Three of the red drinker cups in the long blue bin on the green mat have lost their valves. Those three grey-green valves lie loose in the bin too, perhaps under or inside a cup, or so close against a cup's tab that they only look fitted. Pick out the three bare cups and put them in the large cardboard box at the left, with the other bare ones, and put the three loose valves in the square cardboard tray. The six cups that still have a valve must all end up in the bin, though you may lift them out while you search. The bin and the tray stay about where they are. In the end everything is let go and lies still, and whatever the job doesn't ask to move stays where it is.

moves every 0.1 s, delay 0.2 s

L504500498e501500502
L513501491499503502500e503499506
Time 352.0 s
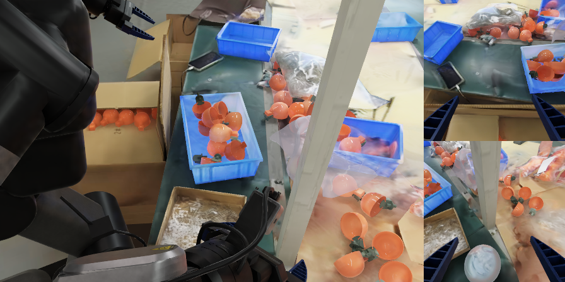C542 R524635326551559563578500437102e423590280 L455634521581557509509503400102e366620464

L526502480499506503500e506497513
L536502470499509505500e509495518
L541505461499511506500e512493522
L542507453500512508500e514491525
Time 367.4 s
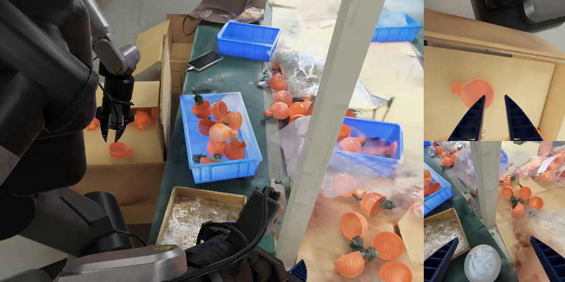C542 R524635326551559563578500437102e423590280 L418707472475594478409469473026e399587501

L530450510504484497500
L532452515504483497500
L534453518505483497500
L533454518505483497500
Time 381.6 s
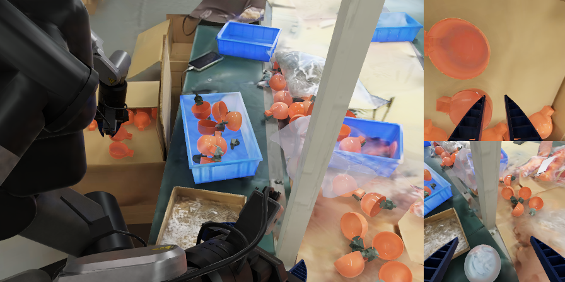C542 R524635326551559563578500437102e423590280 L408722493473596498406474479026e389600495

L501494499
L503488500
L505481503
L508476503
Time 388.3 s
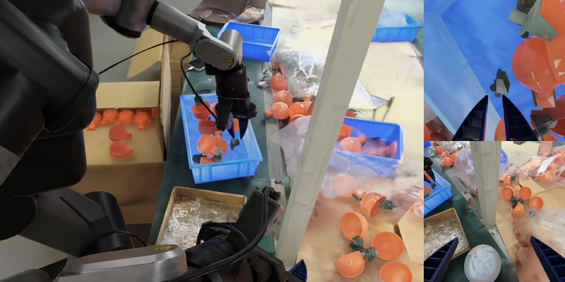C542 R524635326551559563578500437102e423590280 L522691456513599491406515530019e453594467

L500508499
L500507499
L500504499500500500481
L500502499500500500482
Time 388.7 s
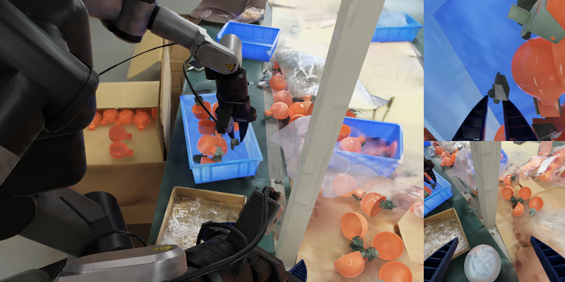C542 R524635326551559563578500437102e423590280 L522694456512599491406515530019e454596464

L499501500500500500494
L499501500500500500494
L499501501500500500494
L499497502
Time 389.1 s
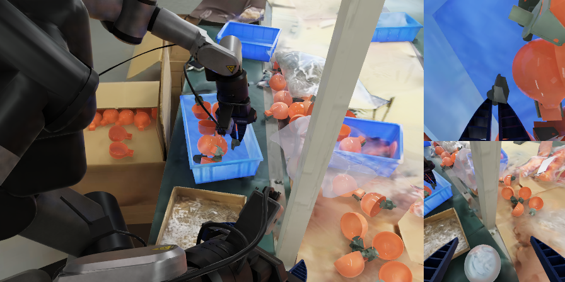C542 R524635326551559563578500437102e423590280 L522695455513599491406515530007e454596463

L499492502
L499486502
L499483502
L499478502
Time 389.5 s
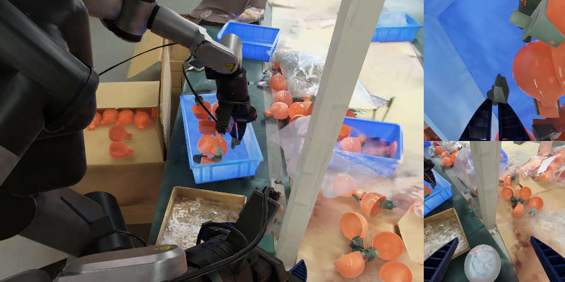C542 R524635326551559563578500437102e423590280 L522693455513599490406515529007e453595465

L499474503
L500465502498498499494
L501459501496495498494
L496456490495494498494
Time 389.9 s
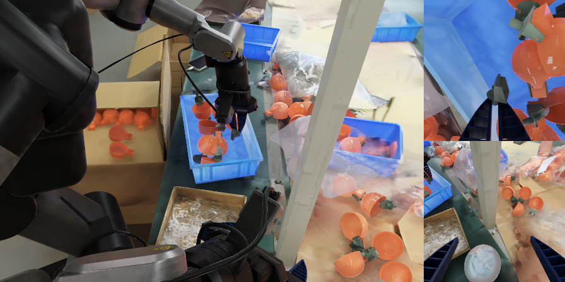C542 R524635326551559563578500437102e423590280 L522681455513599489405516527007e451589474

L489457477494494498494
L484463467494494498494
L482469463495494498494
L481471460495495498494
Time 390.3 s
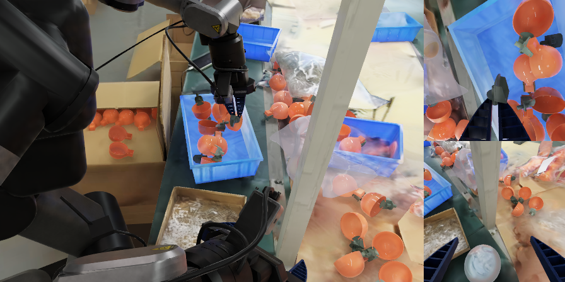C542 R524635326551559563578500437102e423590280 L519666448517597483403520517007e447582482

L481470461495495498494
L481470462495495498494
L481471461495495498494
L489483478497498498494
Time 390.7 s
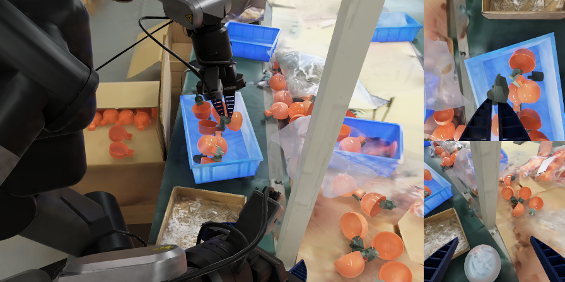C542 R524635326551559563578500437102e423590280 L511654431521595477403523505007e444578486

L498494495
L501500503
hold
hold
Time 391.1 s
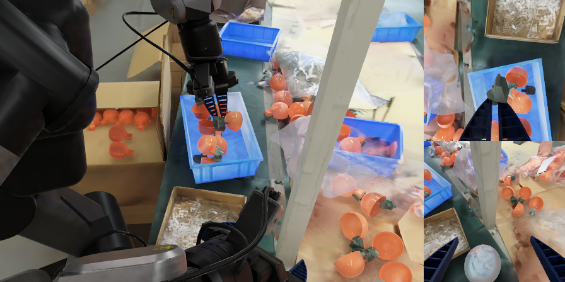C542 R524635326551559563578500437102e423590280 L507648423523594474403524501007e444577487

L500506497e502504497
L498524483499498502494e507514489
L492545464498497504494e514527477
L484560448497499505494e516537468
L475565436497500505494e514541460
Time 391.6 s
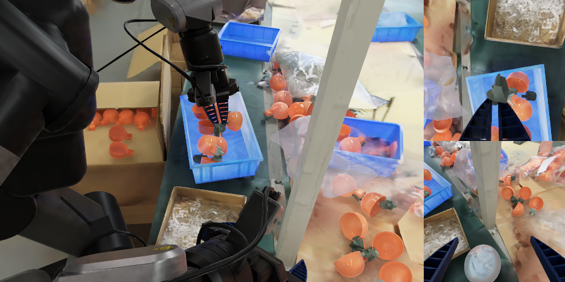C542 R524635326551559563578500437102e423590280 L507654419523594474403524499007e446581483

L469561431497501504494e510541457
L467550432496502503494e506536458
L471536444496502502494e502527466
L480521465497502501494e500516479
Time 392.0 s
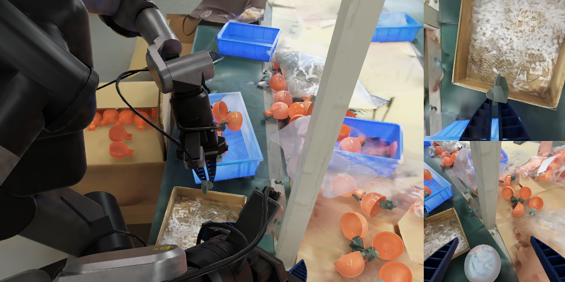C542 R524635326551559563578500437102e423590280 L498678392519593470402519497007e451595468

L491509487e499506492
L499502498
hold
hold
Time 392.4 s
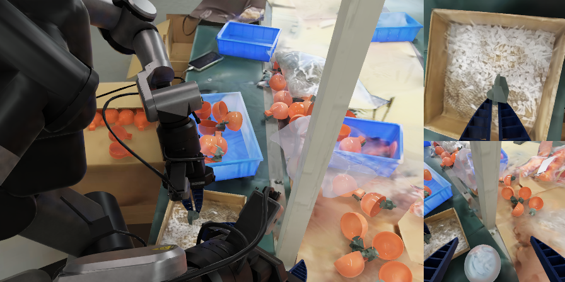C542 R524635326551559563578500437102e423590280 L491686380517593466401517499007e452602460

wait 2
L500504500
L500508501
L499509500
L499508500
L499507500
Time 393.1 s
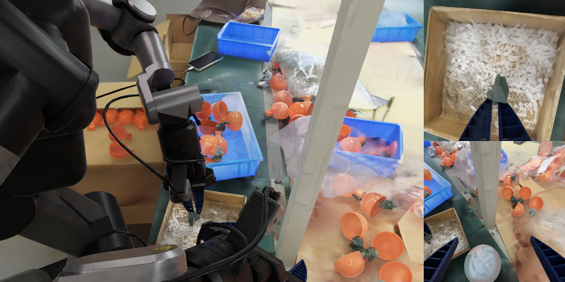C542 R524635326551559563578500437102e423590280 L492688380517593466402517498007e451603459

L499507500
L499504499500500500520
L499502500500500500520
L499501500500500500514
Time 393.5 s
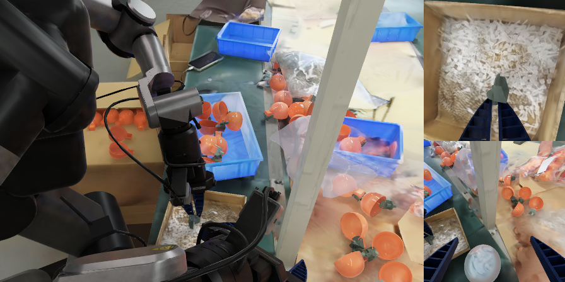C542 R524635326551559563578500437102e423590280 L492690380517593466402517498010e451604459

hold
hold
hold
hold
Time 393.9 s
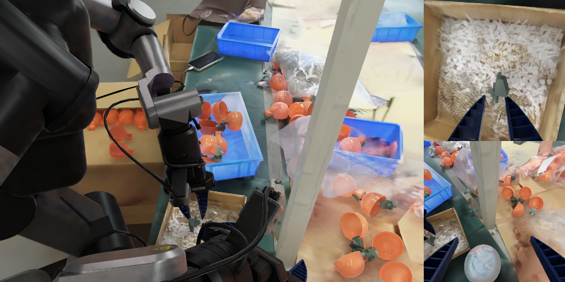C542 R524635326551559563578500437102e423590280 L492691380517593466402517498026e451604459

L498495502
L498490504
L499484507
L498479508
L499471509508498500500
L500465510516495501500
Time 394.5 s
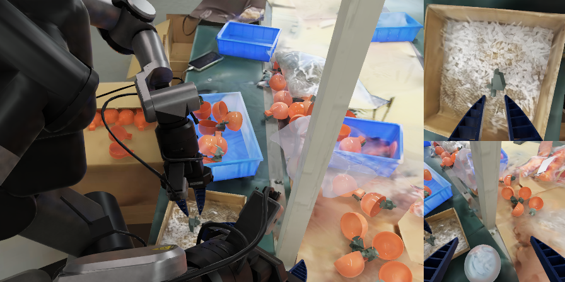C542 R524635326551559563578500437102e423590280 L490686382517593466401517498026e452601460

L504461513517496501500
L507462522517496502500
L510463528517495501500e523452485
L510463527517495501500e521448483
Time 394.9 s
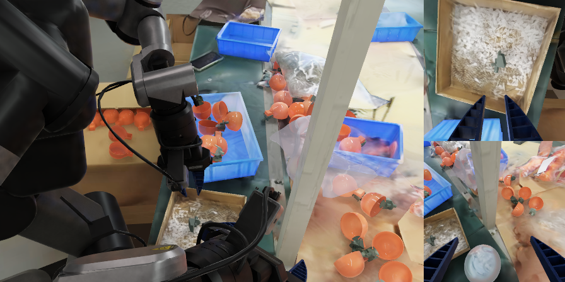C542 R524635326551559563578500437102e423590280 L490671390515599491401514494026e459590456

L509477519512497500500
L504492505503499499500
hold
hold
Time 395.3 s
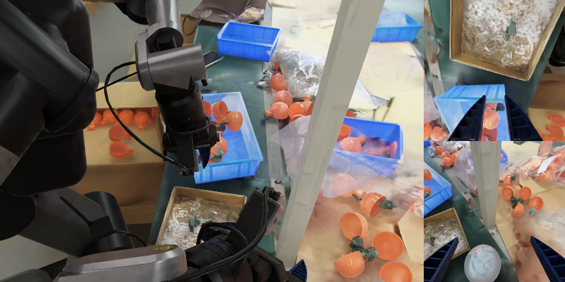C542 R524635326551559563578500437102e423590280 L492662396514599506401514491026e465578452

hold
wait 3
L502501505e499500502
L508504518500500501500e497499512
L514508536500501502500e493498525
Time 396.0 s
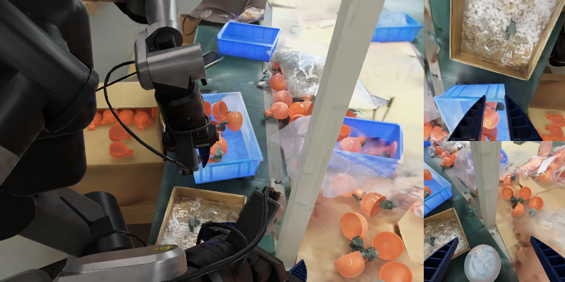C542 R524635326551559563578500437102e423590280 L493662397514599506401515491026e464578453

L518511554499500503500e488497536
L519513569499499503500e482496544
L517513582e476495548
L512512590499498501500e470494549
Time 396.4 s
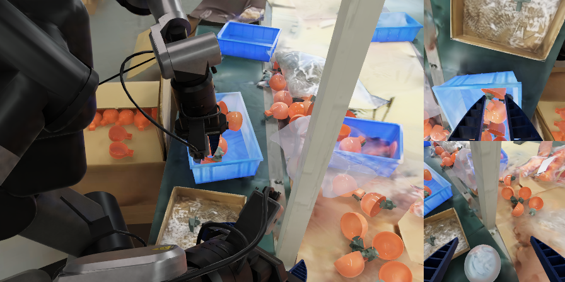C542 R524635326551559563578500437102e423590280 L499665414512599505401512494026e460577464

L505511594e466492547
L499509594500498499500e464491542
L493506587501498498500e464491535
L489503576502498498500e467492528
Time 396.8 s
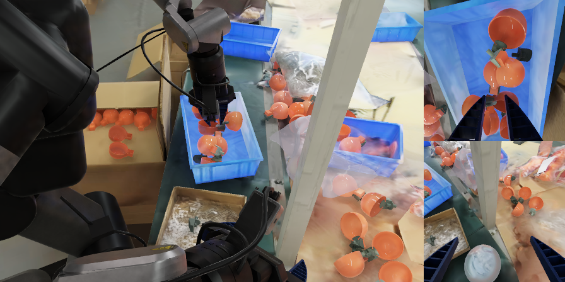C542 R524635326551559563578500437102e423590280 L504669451511599504401511493026e448574483

L489502558e475494519
L492501534501499499500e485496511
L496500513e494499504
hold
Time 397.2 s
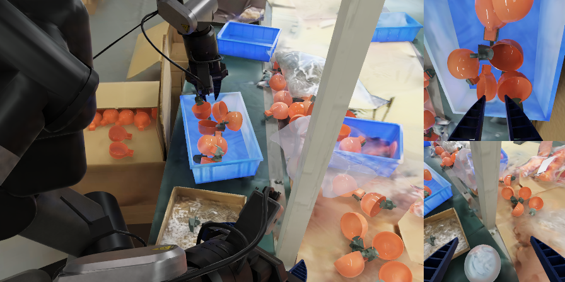C542 R524635326551559563578500437102e423590280 L500670479514599506401514492026e436571494

hold
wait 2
L501505500501507501500
L502510499502515502500
L501514498501510501500
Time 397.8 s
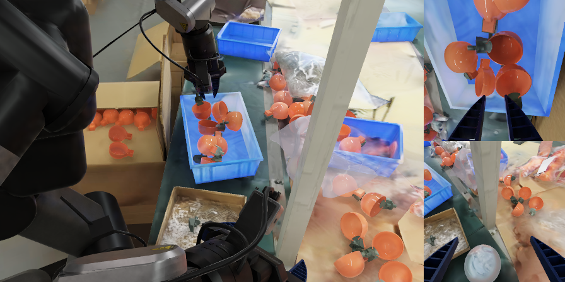C542 R524635326551559563578500437102e423590280 L500670481514599507401515494026e435570495

L501514499
L501513500
L501513500
L501512500
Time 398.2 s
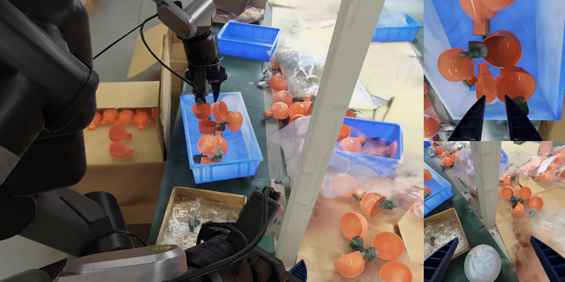C542 R524635326551559563578500437102e423590280 L501675481514599506401514505026e436573493

L501510500
L501508499
L500507500
L500507500
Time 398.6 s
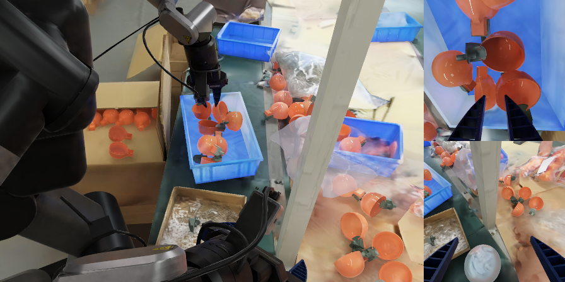C542 R524635326551559563578500437102e423590280 L501679481514599506401514505026e437576492

L501507500
L501504499500500501474
L500502499500500501474
L500501499500500500488
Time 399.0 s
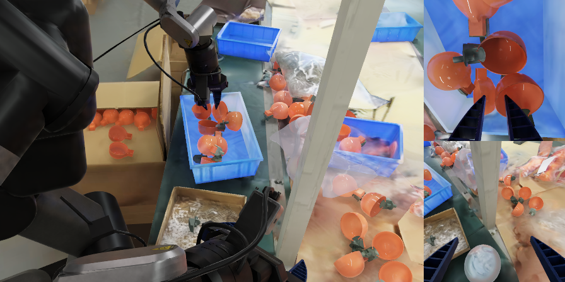C542 R524635326551559563578500437102e423590280 L501682481514599506401514505019e438577492

hold
hold
hold
L500497497
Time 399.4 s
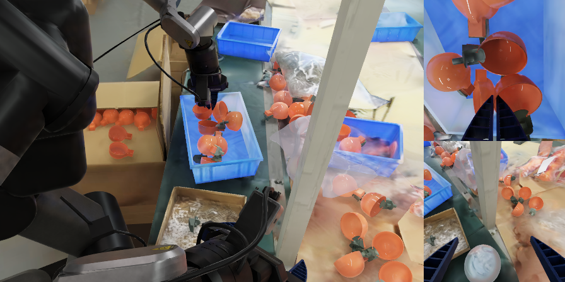C542 R524635326551559563578500437102e423590280 L501682481513599507401513505003e438577491

L501493494
L502488491
L503485490
L504481487
L504478486
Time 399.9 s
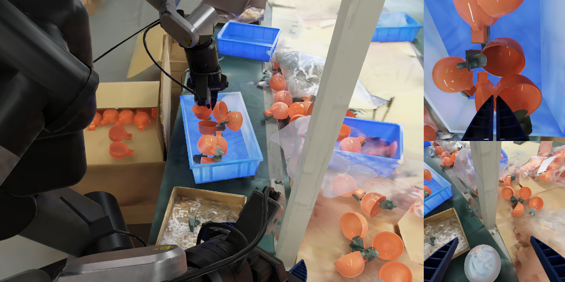C542 R524635326551559563578500437102e423590280 L501679478513599506401513505003e439576492

L503468491
L502459497
L503472500
L502491500
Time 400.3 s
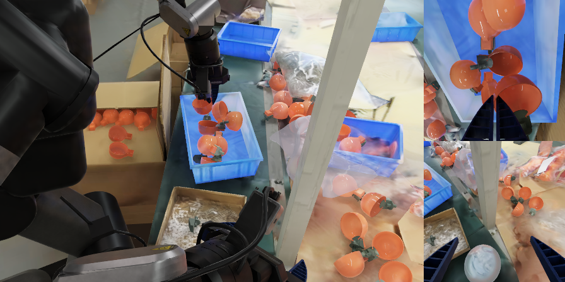C542 R524635326551559563578500437102e423590280 L502666474513599506401513505003e439570492

hold
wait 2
L506502493501502499498e506503496
L522508473504508496498e520510484
L541514445506515492498e535519468
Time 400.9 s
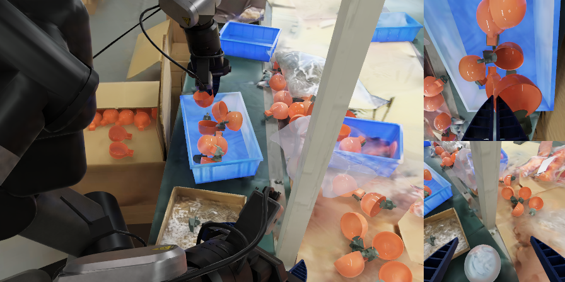C542 R524635326551559563578500437102e423590280 L504664473515599507401514506003e441569490

L550515421506519488498e541524456
L548512409504520486498e538524450
L536507414502518488498e529520454
L522502441501511492498e517513468
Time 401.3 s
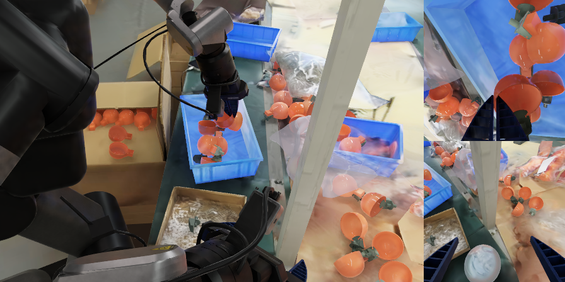C542 R524635326551559563578500437102e423590280 L520669450530595510407526527003e451575480

L509500475500504497498e507505486
L503500495
hold
hold
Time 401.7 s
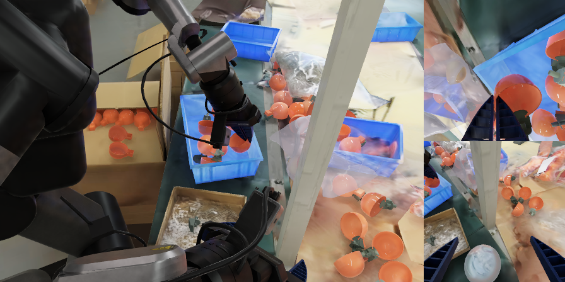C542 R524635326551559563578500437102e423590280 L527671430539592507415534540003e458580468

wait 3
L500504499
L500510499500501499498
L499514500
L498514501
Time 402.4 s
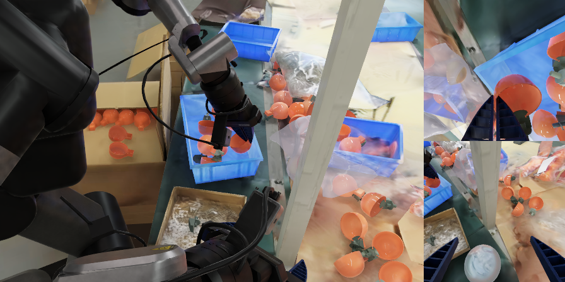C542 R524635326551559563578500437102e423590280 L528672430540591507415534540003e458580468

L499514500
L499514500
L499514500
L500514500
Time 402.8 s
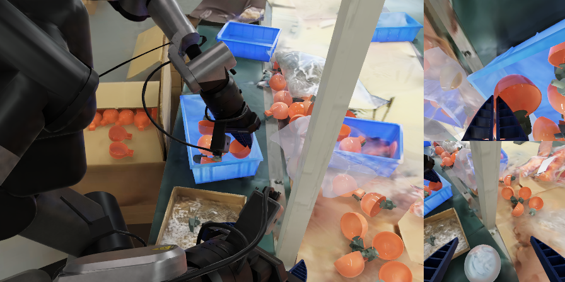C542 R524635326551559563578500437102e423590280 L527678430540591507415534541003e458584466

L499512500
L499510500
L499509500
L499509500
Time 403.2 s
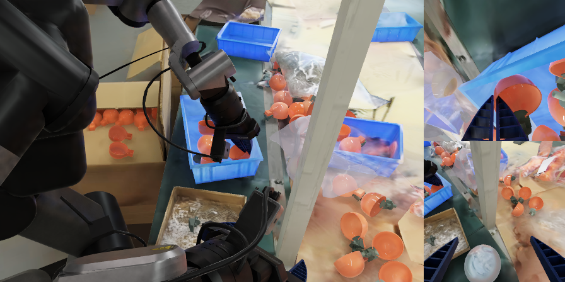C542 R524635326551559563578500437102e423590280 L528682430540591507415534540003e457587465

L499506500500500500516
L499502500500500500516
L500501500500500500511
hold
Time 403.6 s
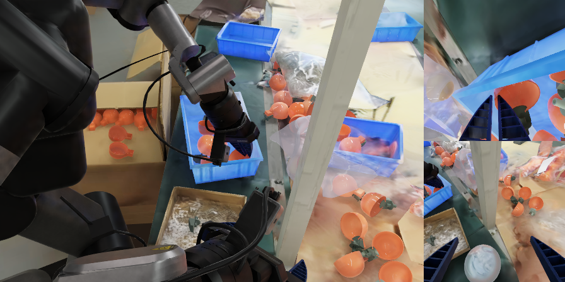C542 R524635326551559563578500437102e423590280 L527684430540591507415534540012e457588464

hold
hold
hold
L497494499
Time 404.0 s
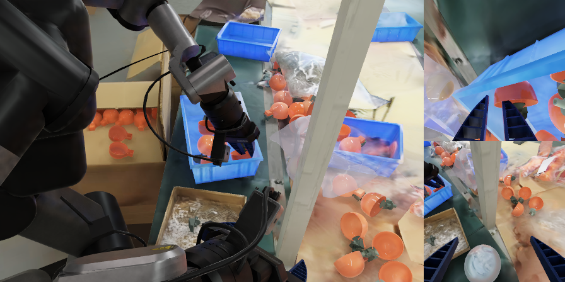C542 R524635326551559563578500437102e423590280 L528684430540591507415534540018e457588465

L494488499
L493479500
L493473500
L496463500500500499509
L498454501500500499509
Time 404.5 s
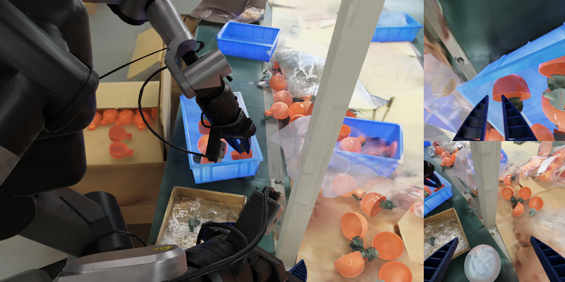C542 R524635326551559563578500437102e423590280 L524679429540592506415534540018e457585467

L501470501
L502489501
hold
L499499502
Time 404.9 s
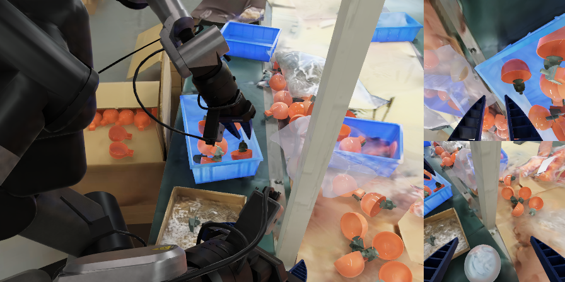C542 R524635326551559563578500437102e423590280 L524666428541591506416535541026e457577471

hold
hold
L500500502
L500500502
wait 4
L500501510499494502500e499500501
L499507533496479505500e496502506
L494513560491460509500e491505512
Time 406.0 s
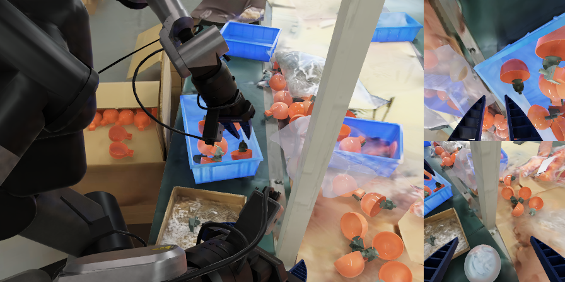C542 R524635326551559563578500437102e423590280 L523666429540591507415534539026e456577472

L484518579488446512500e486507518
L475518583486438512500e483508520
L468516576485437511500e482508520
L468511563485442510500e483507518
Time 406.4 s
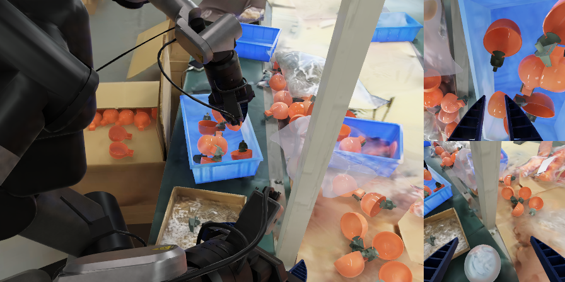C542 R524635326551559563578500437102e423590280 L517673459516598512409520463026e452579478

L473507546488454507500e486505513
L483504526493472504500e491503508
L493502509497490502500e497502502
hold
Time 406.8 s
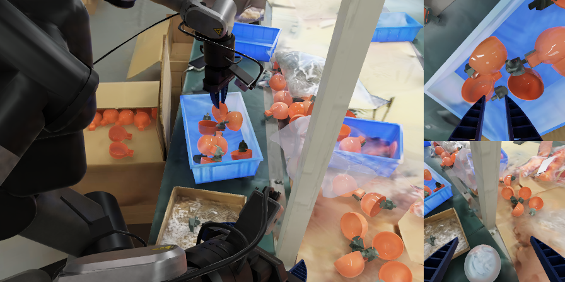C542 R524635326551559563578500437102e423590280 L507676479501600502448502415026e446581483

hold
hold
hold
hold
hold
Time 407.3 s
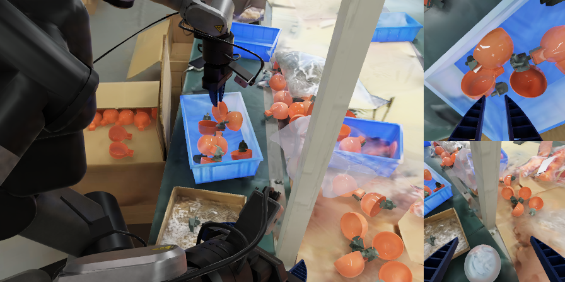C542 R524635326551559563578500437102e423590280 L506676480500600500453500412026e446582484

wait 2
L500505500
L501510501
L502513501
L501513501
L500513501
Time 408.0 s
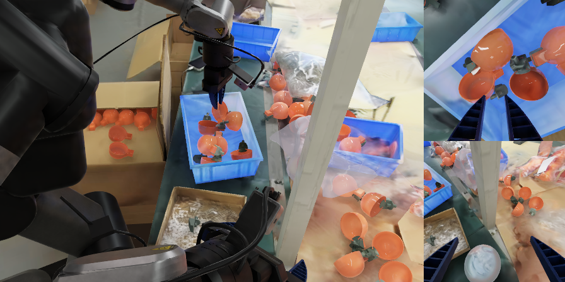C542 R524635326551559563578500437102e423590280 L506679480500600499452499412026e446583483

L500513501
L501513501
L501512501
L500509501
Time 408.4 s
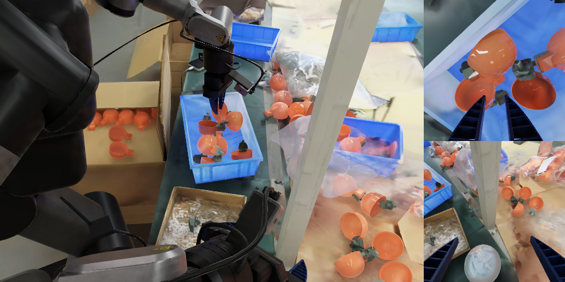C542 R524635326551559563578500437102e423590280 L506684480500600499452499412026e447586480

L500507501
L500507501
L501507501
L501504501500500500474
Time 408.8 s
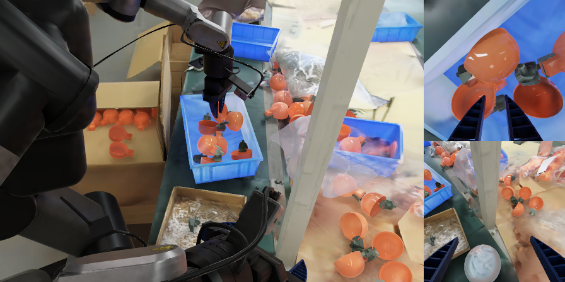C542 R524635326551559563578500437102e423590280 L506688480500600499453499412026e448588478

L501501501500500500474
L500500500500500500488
hold
hold
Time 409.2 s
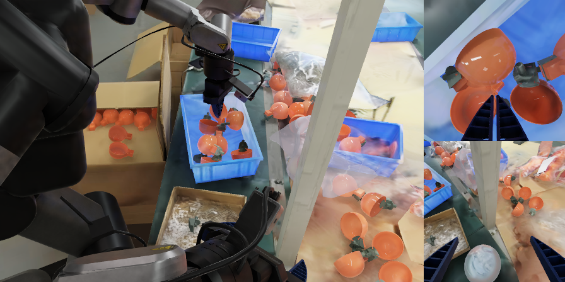C542 R524635326551559563578500437102e423590280 L506689480500600499452499412003e448590477

hold
L500496500
L500492499
L501487497
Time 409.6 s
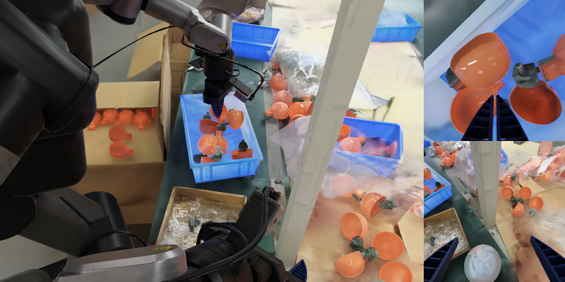C542 R524635326551559563578500437102e423590280 L506689480500600499452499412003e448589477

L501484496
L501479495
L501476495
L502468497
